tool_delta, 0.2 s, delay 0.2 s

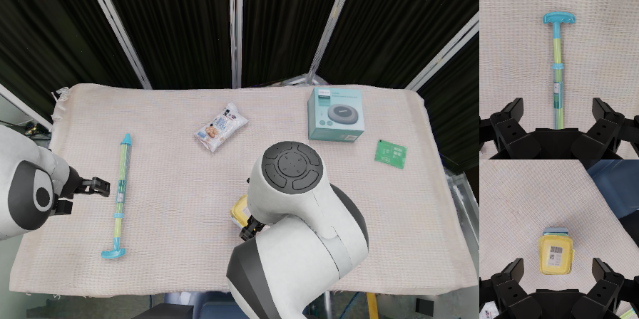R 54 606 99, -2 100 -1, -63 -2 -78, 85. L -391 669 164, 0 100 0, -100 0 -6, 85. Camera 867, 0 93 36, 100 0 0

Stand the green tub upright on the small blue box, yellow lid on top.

R502497499501502500501 L500500500500500500501
